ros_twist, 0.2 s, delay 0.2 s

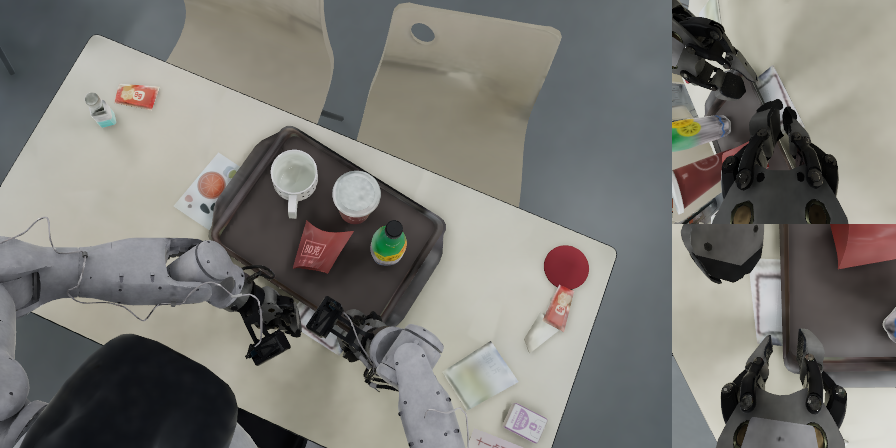R 338 -124 34, 6 50 -86, 99 -12 0, 35. L 300 -32 47, -1 -73 -69, -69 50 -52, 0. Camera 217 -160 1530, 19 10 -98, 44 -90 0

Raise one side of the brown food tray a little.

right_twist: {linear: {x: 0.003, y: -0.004, z: -0.027}, angular: {x: 0.00, y: 0.00, z: 0.00}}
right_gripper: {position: 0.035}
left_twist: {linear: {x: 0.000, y: 0.000, z: 0.000}, angular: {x: 0.00, y: 0.00, z: 0.00}}
left_gripper: {position: 0.000}
